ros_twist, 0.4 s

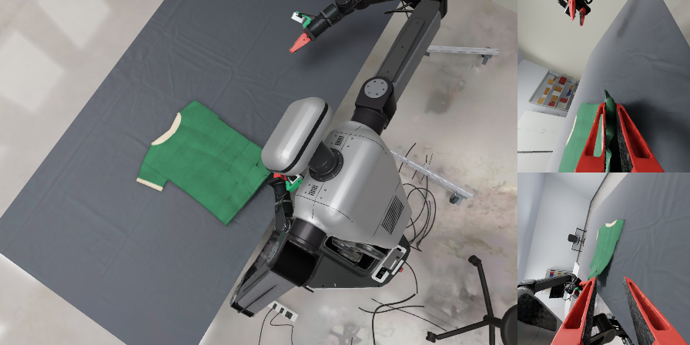R 320 -391 219, 40 84 -38, 24 -49 -84, 36. L 170 -20 99, 55 -78 -29, -59 -12 -80, 12. Camera 104 248 1363, 9 -17 -98, -87 -49 0

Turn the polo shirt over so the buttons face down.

right_twist: {linear: {x: 0.000, y: 0.000, z: 0.000}, angular: {x: 0.00, y: 0.00, z: 0.00}}
right_gripper: {position: 0.036}
left_twist: {linear: {x: -0.058, y: -0.011, z: -0.068}, angular: {x: -0.05, y: -0.11, z: -0.38}}
left_gripper: {position: 0.000}
